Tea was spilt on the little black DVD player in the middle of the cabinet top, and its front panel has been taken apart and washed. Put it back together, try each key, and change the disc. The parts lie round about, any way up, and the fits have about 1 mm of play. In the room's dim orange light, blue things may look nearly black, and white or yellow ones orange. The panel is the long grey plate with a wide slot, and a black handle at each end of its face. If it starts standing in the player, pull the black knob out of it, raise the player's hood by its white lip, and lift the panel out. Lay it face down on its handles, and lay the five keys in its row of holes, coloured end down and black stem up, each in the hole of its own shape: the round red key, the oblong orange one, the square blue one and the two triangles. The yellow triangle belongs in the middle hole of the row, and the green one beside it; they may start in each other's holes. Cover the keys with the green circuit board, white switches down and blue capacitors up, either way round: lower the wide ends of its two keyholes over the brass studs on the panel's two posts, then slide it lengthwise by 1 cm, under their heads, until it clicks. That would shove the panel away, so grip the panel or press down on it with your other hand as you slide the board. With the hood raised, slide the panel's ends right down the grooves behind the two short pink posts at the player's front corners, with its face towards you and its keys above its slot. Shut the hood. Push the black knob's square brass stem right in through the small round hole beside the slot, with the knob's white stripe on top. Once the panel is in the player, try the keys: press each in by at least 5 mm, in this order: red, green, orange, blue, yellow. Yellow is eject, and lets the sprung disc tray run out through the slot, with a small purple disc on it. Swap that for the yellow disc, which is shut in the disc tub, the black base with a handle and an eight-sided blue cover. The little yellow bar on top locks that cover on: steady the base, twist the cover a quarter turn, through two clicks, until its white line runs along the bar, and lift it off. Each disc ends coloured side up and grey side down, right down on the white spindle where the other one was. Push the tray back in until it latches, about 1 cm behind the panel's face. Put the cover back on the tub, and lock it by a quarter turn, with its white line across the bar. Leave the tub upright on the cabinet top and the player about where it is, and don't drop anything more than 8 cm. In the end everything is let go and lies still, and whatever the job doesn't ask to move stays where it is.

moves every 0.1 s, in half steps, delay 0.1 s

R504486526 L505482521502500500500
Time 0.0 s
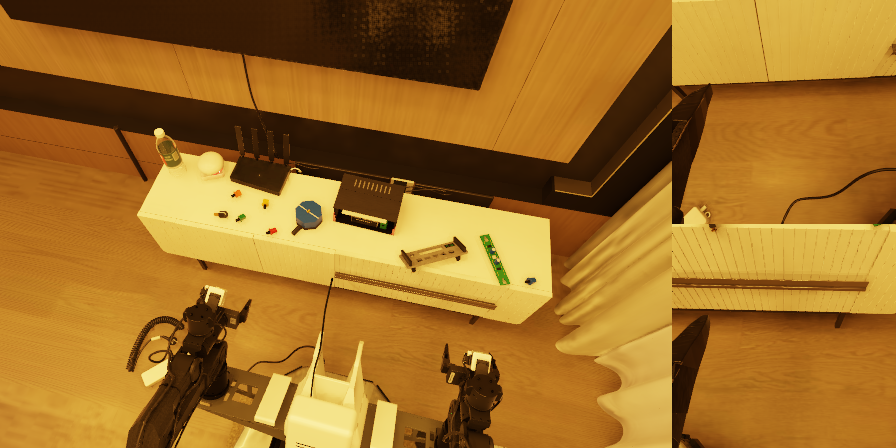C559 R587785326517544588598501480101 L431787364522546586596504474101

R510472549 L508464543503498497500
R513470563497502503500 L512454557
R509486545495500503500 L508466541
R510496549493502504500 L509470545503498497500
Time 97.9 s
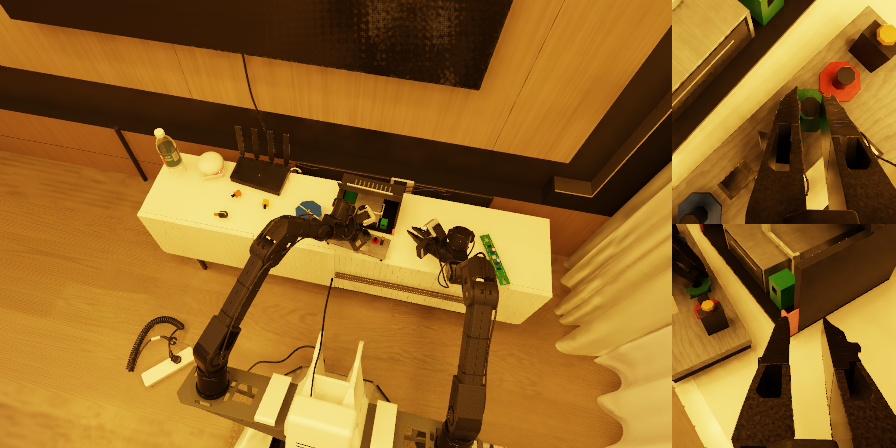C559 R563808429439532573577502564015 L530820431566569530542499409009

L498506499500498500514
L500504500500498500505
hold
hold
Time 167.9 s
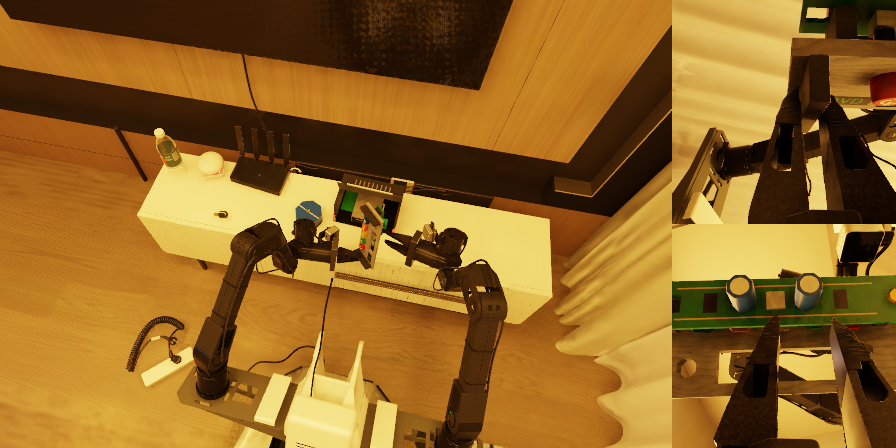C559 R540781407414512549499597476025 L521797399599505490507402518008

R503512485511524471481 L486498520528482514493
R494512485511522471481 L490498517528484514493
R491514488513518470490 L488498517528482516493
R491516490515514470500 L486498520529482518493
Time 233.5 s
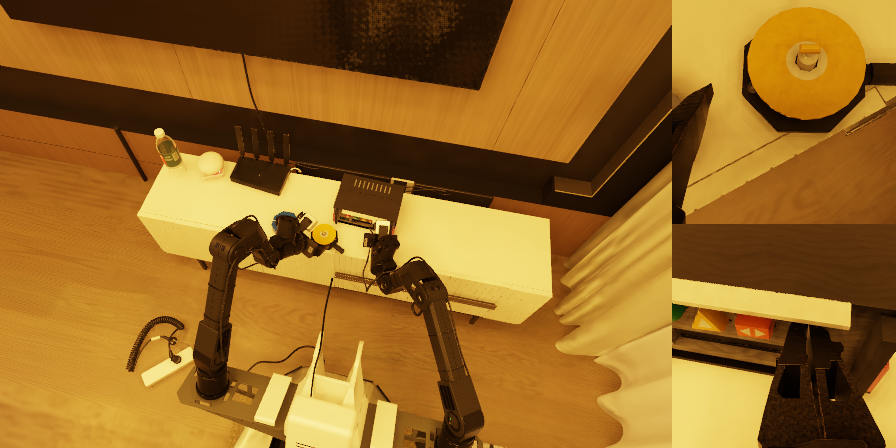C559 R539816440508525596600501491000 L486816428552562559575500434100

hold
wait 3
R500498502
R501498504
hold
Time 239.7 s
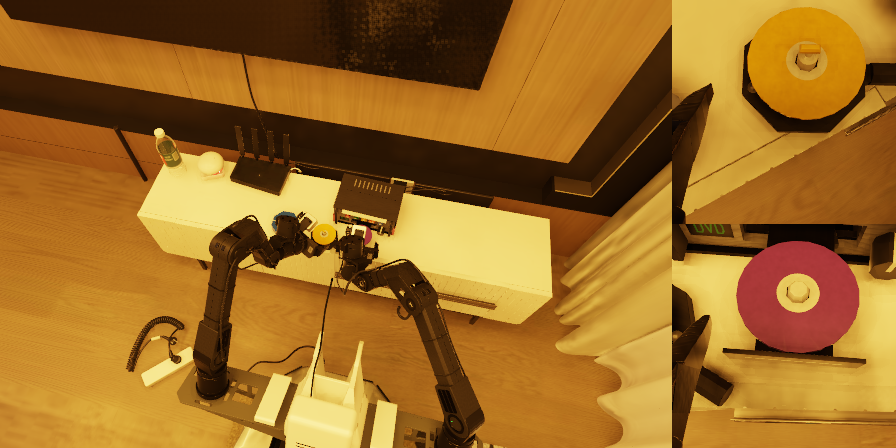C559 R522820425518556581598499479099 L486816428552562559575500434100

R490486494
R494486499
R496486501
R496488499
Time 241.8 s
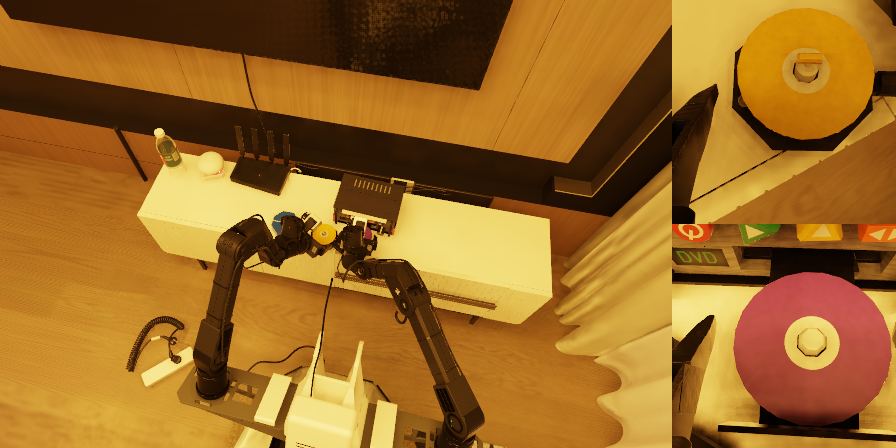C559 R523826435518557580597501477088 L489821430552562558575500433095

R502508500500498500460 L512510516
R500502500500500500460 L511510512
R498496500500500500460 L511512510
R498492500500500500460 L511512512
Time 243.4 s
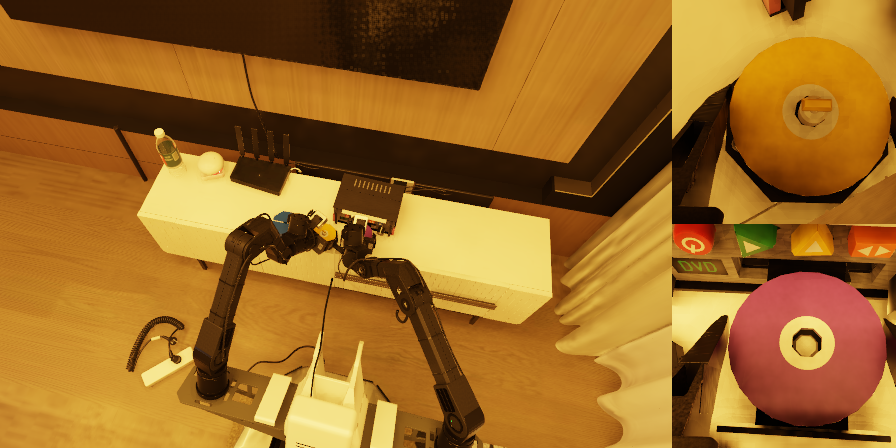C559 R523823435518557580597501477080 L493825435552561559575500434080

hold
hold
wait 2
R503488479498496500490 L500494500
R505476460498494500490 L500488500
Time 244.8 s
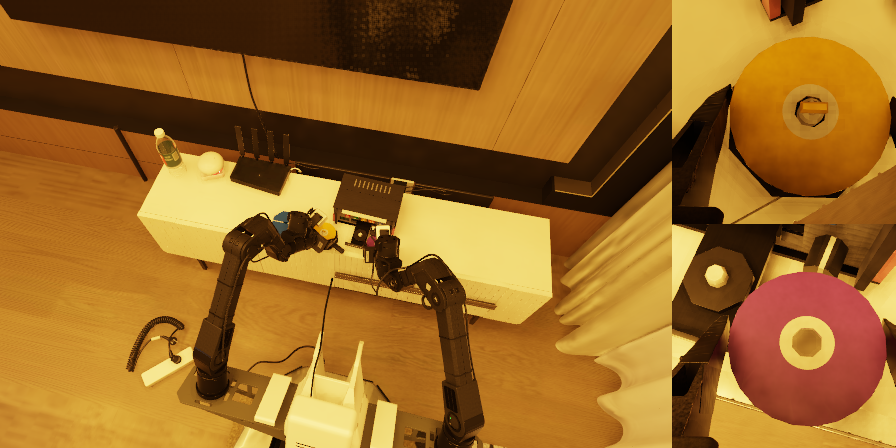C559 R538820424495559580600501506080 L493823435552563558575500434080

R571494489502482500490 L501486504
R566496492502488500490 L501486504
R554494493504488499490 L500486502
R546496493504488499490 L502486501
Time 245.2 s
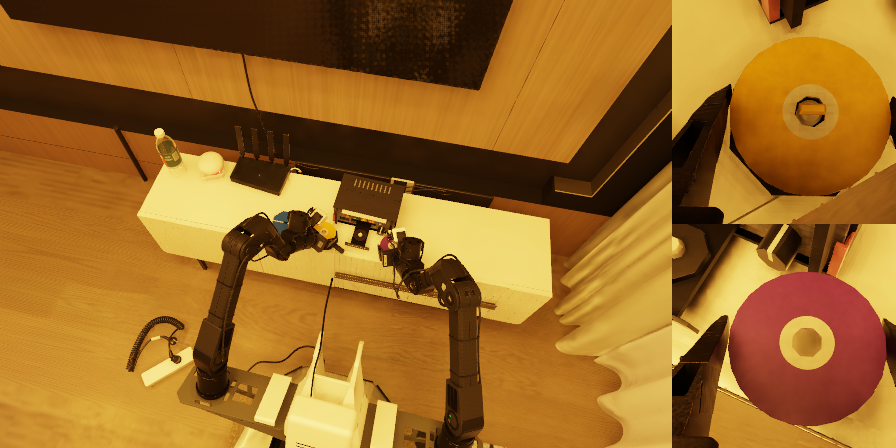C559 R549819421483558579598501520080 L493822435552563558575500434080

R542498494502490500490 L502488501
R534498496500494500490 L502490501
R528498497502496500490 L500490502
R518498498 L500490502
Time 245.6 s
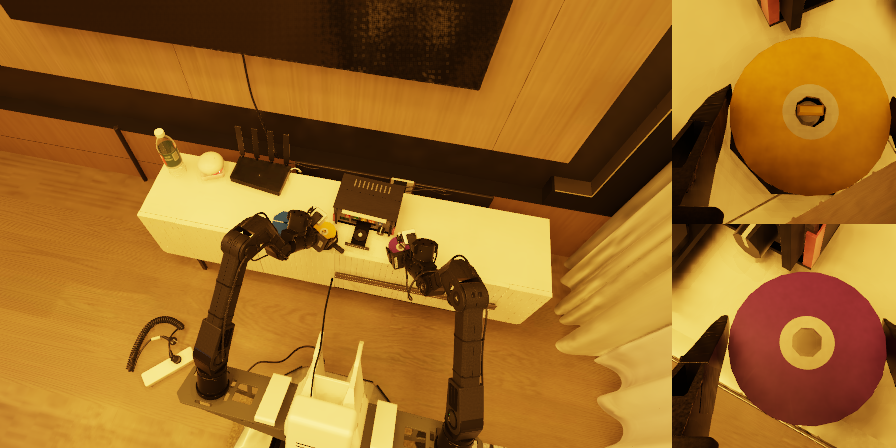C559 R555819420478558579597501526080 L493821435552563558575500434080

R512500499 L503486503
R504500501 L502482501
L500478502
L500478502
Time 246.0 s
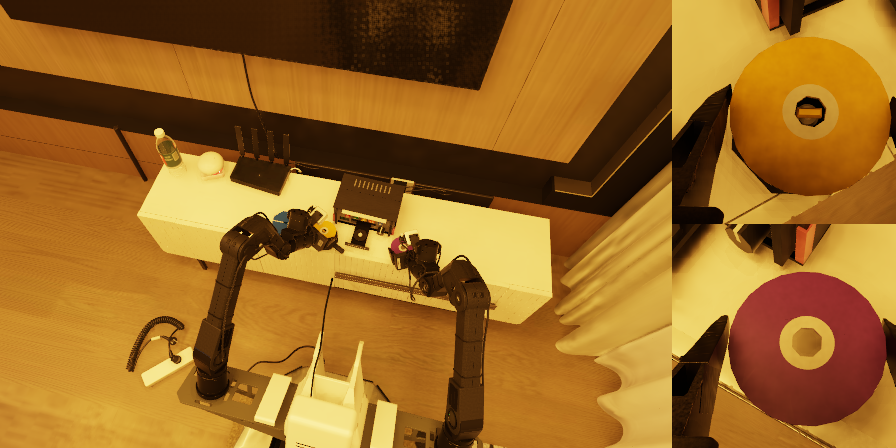C559 R556819420478557579596501527080 L493819435552563558575500434080

L500484502
L502490501
L500496502
L500496502
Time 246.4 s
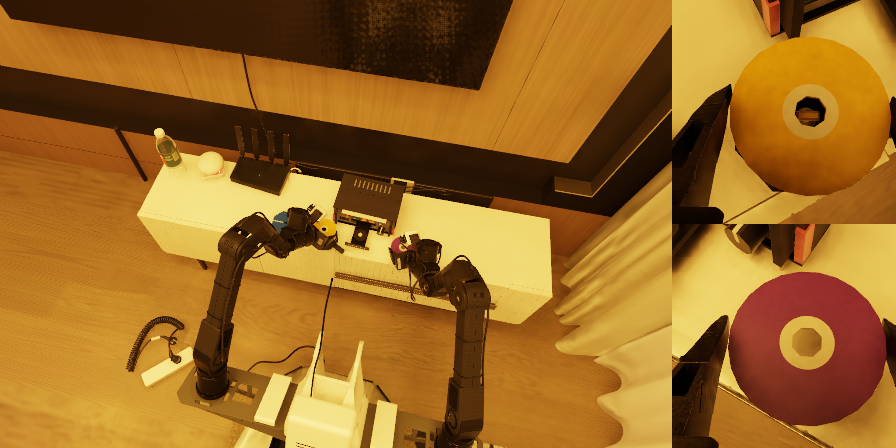C559 R556819420478557579596501527080 L493817435552562559575500434080

L500496502
L500496502
L500496502
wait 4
L504490481502498500490
L505478462502494500490
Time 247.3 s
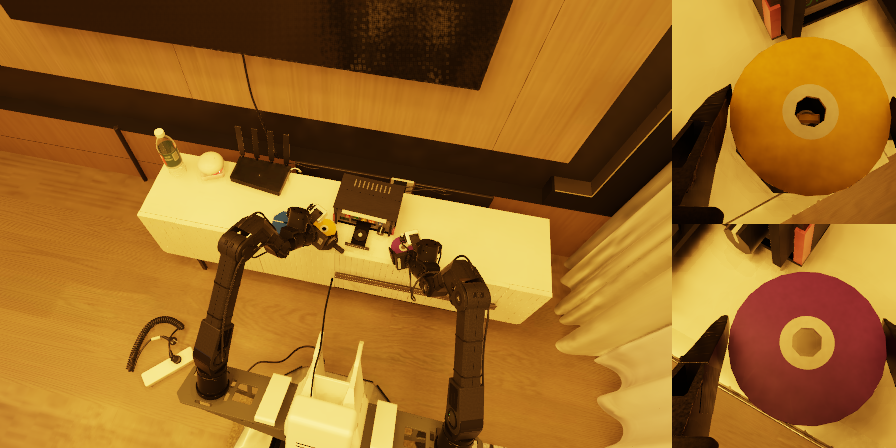C559 R556819420478557579596501527080 L493817435551562559576500434080

L535488459498486499490
L561502471496478499490
L553510481498488500490
L557510488500486500490
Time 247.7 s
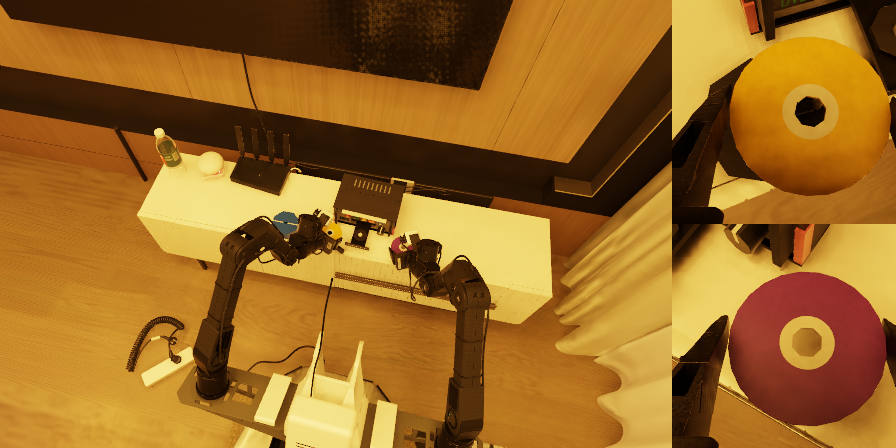C559 R556819420478557579596501527080 L500815429545562564582499443080

L561512498500474500490
L557512497500482498490
L562514491500488498490
L553514499500482500490
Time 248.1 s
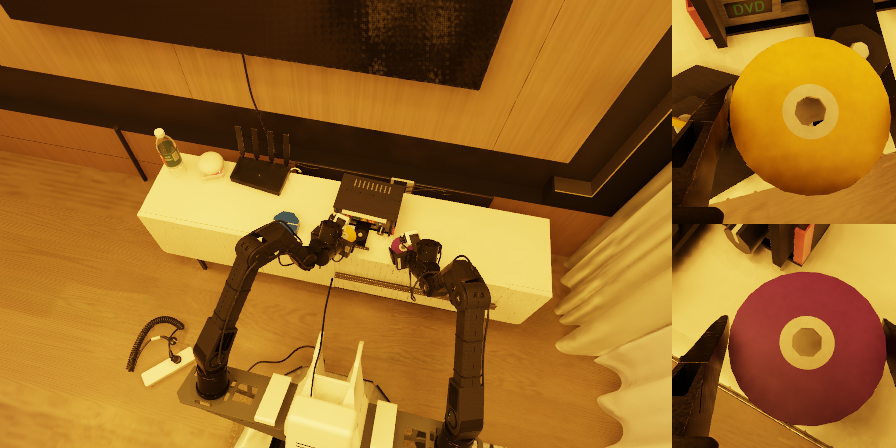C559 R556819420478557579596501527080 L510817428535562570590499455080

L554512503502482500490
L540510496500492500490
L527510508500494500490
L517512519500494500490
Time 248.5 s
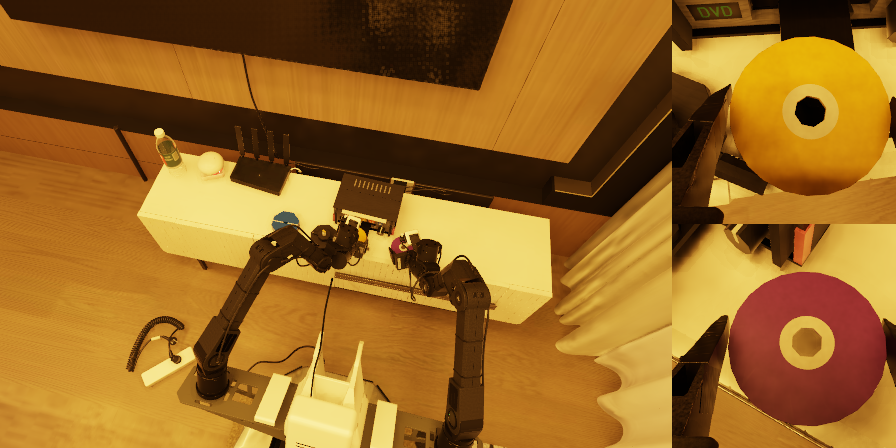C559 R556819420478557579596501527080 L518819429528562573594499465080

L515510521500494500490
L512514514
L509512512500496500490
L507510513
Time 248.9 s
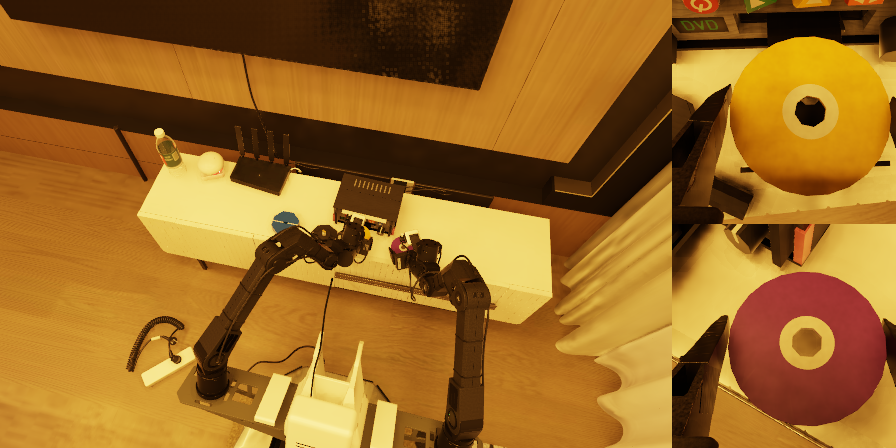C559 R557819420478557579596501527080 L522820432526562574595499468080

L507510511500496500490
L505512513
L505510511
L502508508
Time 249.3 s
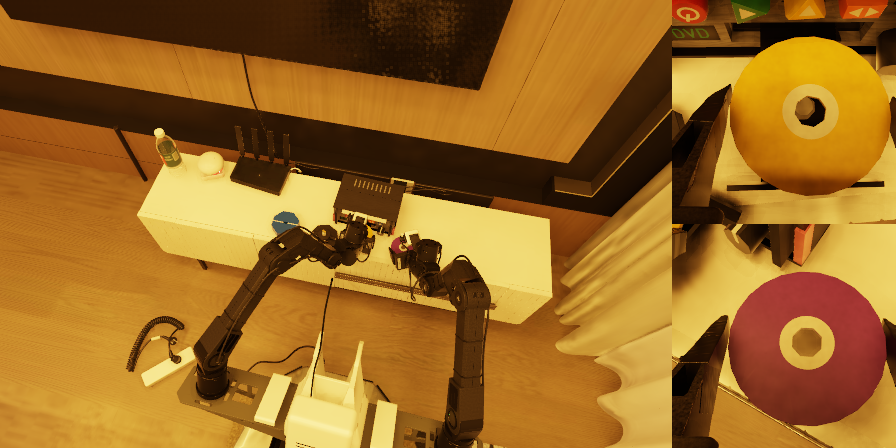C559 R556819420478557579596501527080 L523821434525561575595498469080

L499504502
L496504501
L496504501
L498506500
L498504500
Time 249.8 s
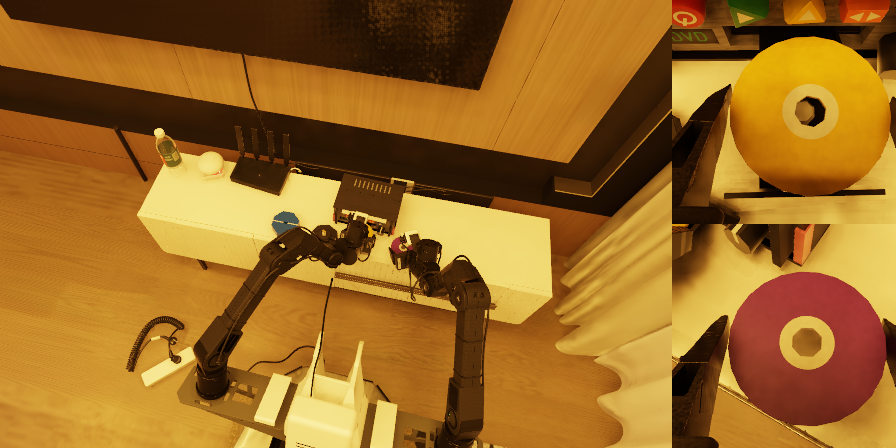C559 R556819420478557579596501527080 L524821435525561575595498470080

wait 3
L499504502500498500490
L495508505
L495510503
L499508502
L500506502
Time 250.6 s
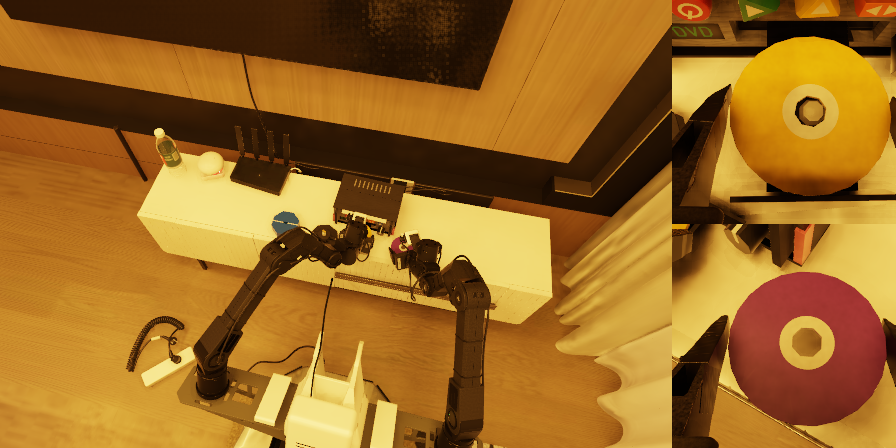C559 R556819420478557579596501527080 L523823435524562575596499471080

L502508500
L502506500
L500508500
L500510500
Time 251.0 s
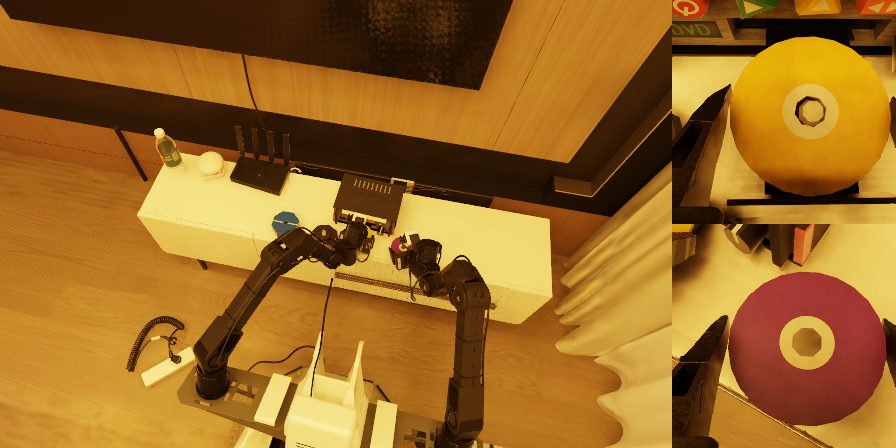C559 R556819420478557579596501527080 L523824435524562575596499471080

L500510502
L498508500
L498506500
hold
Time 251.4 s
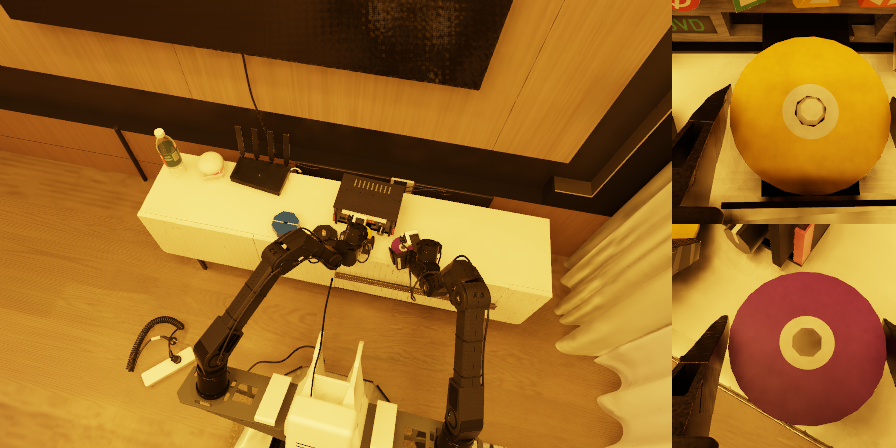C559 R556819420478557579596501527080 L523825435524561575596498470080

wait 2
L498504500
L498504500500500502515
L498502500500500502515
L498502500500500500513
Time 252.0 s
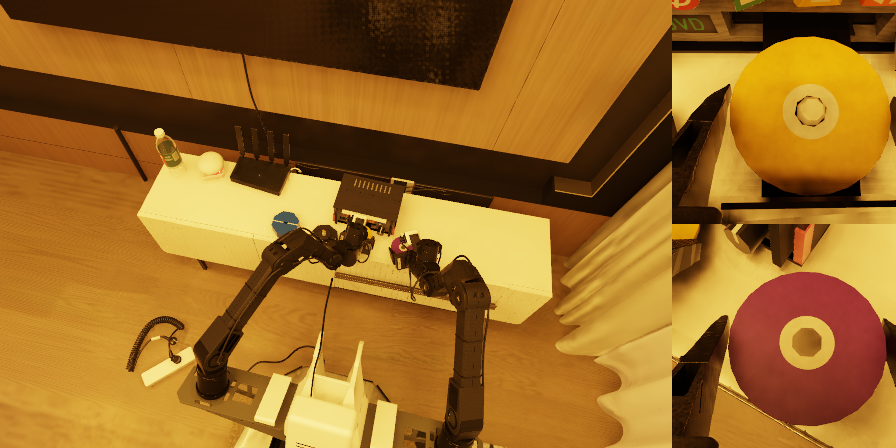C559 R556819420478557579596501527080 L523825435524562575596498471086

hold
hold
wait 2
L497482472
L493466444
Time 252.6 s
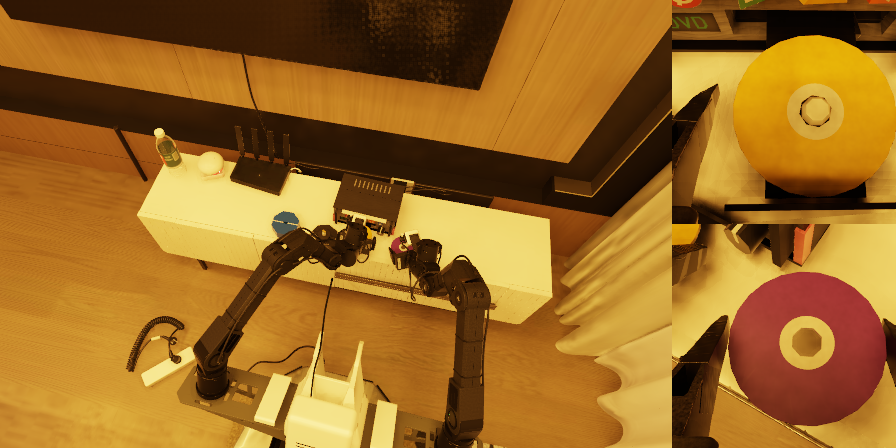C559 R556819420478557579596501527080 L522826435523562575596499471093

L487448431503502497500
L487440431505502497500
L485462440517500496500
L492482449531502493500
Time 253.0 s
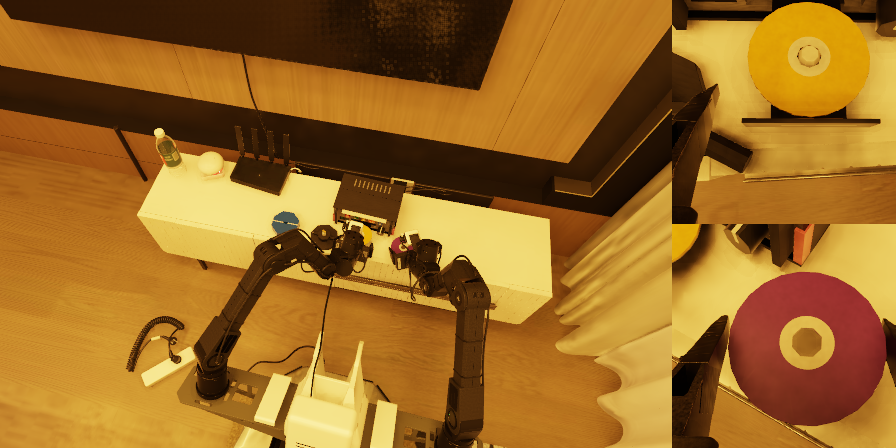C559 R556819420478557579596501527080 L519816424524558578596499472093

L495522464521502495460
L495544481508500498460
L498536499506500501460
L497524505506500499460
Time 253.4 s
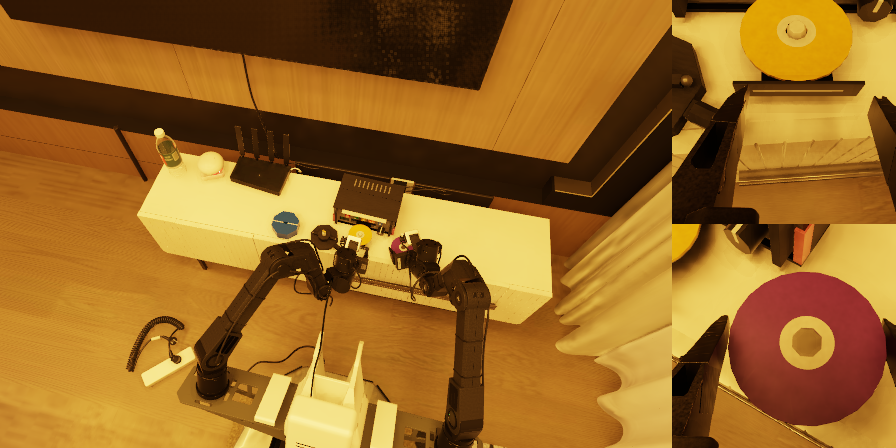C559 R556819420478557579596501527080 L519819418527546584595499470055

L497520505504498499460
L497520503502498501467
L499518502504500499483
L499516504
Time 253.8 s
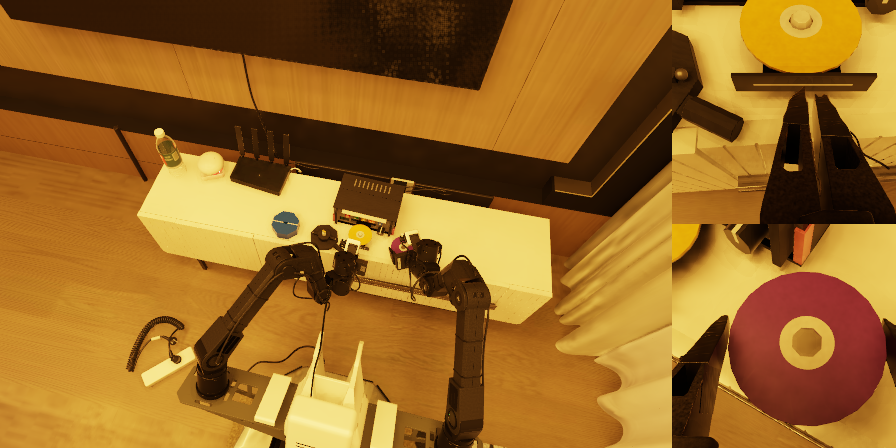C559 R556819420478557579596501527080 L519822419527544586596499471001

L497516505504500499500
L499510502
L498506500
hold
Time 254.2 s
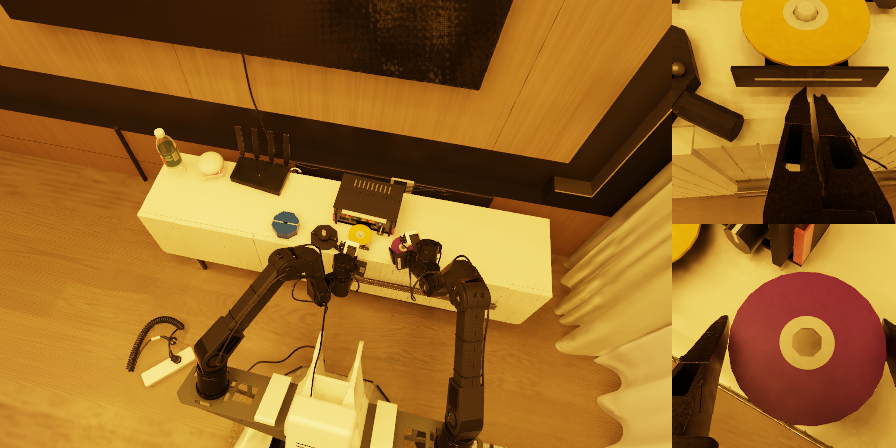C559 R556819420478557579596501527080 L519825420527542587596499471000

hold
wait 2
L503502512
L508502523
L510502541504498499500
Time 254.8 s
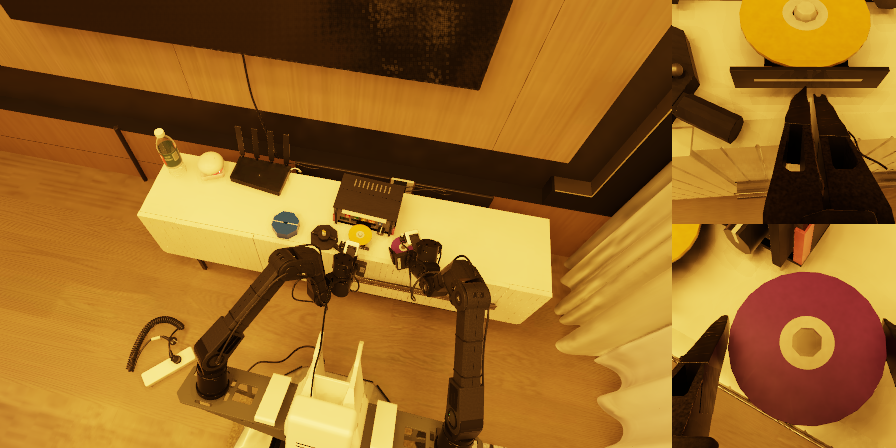C559 R556819420478557579596501527080 L519825420527542587595499470000

L512498549
L514498556506498499500
L515496562
L515496564506498499500
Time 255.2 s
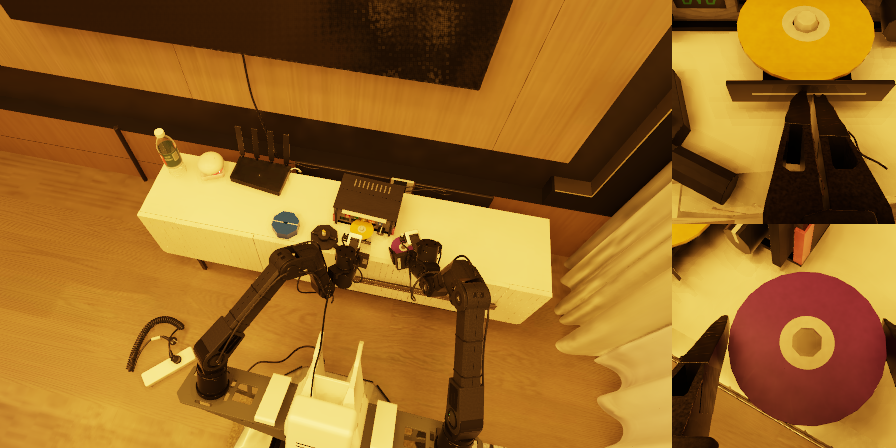C559 R556819420478557579596501527080 L522826429527540588596500471000

L515496560507498496500
L507496539
L506496534509500496500
L508496533516500496500
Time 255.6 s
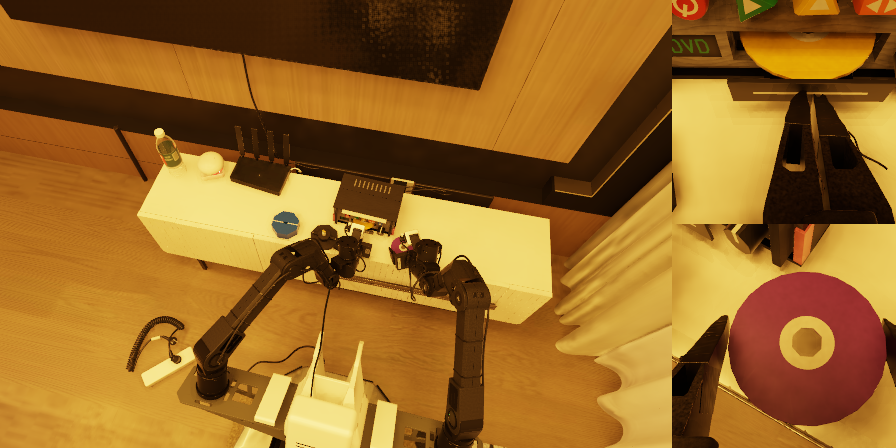C559 R556819420478557579596501527080 L524826438527536589596500471000

L506498532516498496500
L505498528511498495500
L504496524509498496500
L504494524509498496500
